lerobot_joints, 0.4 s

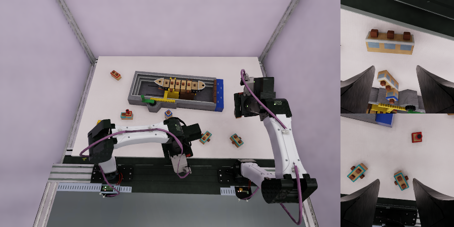R joints 2 62 68 -61 -3 -5, 245 -294 210, 58 7 -81, 13 -99 1, 54. L joints -74 98 77 -65 5 91, 111 -1 93, -7 -8 -99, -27 96 -6, 68. Camera -168 6 935, 48 2 -88, 2 -100 -2
{"right_j1.pos": 1.6, "right_j2.pos": 62.4, "right_j3.pos": 68.0, "right_j4.pos": -60.6, "right_j5.pos": -2.9, "right_j6.pos": -5.1, "right_grip.pos": 62, "left_j1.pos": -74.0, "left_j2.pos": 98.2, "left_j3.pos": 77.4, "left_j4.pos": -65.0, "left_j5.pos": 5.4, "left_j6.pos": 90.9, "left_grip.pos": 78}

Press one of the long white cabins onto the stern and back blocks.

{"right_j1.pos": 1.1, "right_j2.pos": 63.2, "right_j3.pos": 69.1, "right_j4.pos": -62.6, "right_j5.pos": -4.0, "right_j6.pos": -5.9, "right_grip.pos": 61, "left_j1.pos": -79.3, "left_j2.pos": 100.1, "left_j3.pos": 75.2, "left_j4.pos": -63.8, "left_j5.pos": 0.9, "left_j6.pos": 87.9, "left_grip.pos": 78}
